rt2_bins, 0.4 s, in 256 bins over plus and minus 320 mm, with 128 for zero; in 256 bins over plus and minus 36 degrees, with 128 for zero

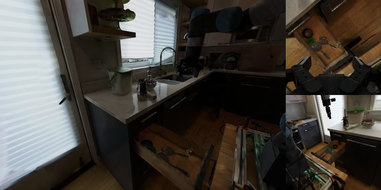R 445 -35 227, 6 -2 -100, -60 -80 -1, 85. Camera 231 582 351, 63 -69 -36, -74 -67 -2

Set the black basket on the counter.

0 155 126 88 120 118 141 0
